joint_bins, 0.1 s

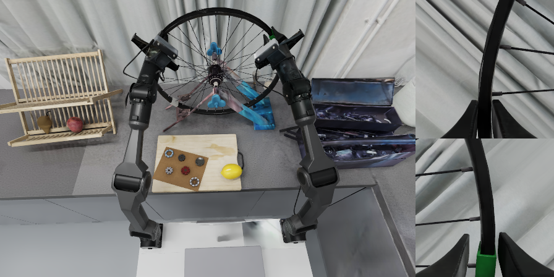R joints 12 101 -122 -2 15 -44, 517 -170 469, 97 21 16, 3 -69 73, 26. L joints -12 102 -125 -1 18 47, 520 179 473, 97 -21 16, -3 -69 -72, 11. Camera -125 47 904, 51 0 -86, -3 -100 -2

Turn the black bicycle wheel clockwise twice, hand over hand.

127 128 127 133 129 124 0 128 128 128 128 128 128 0
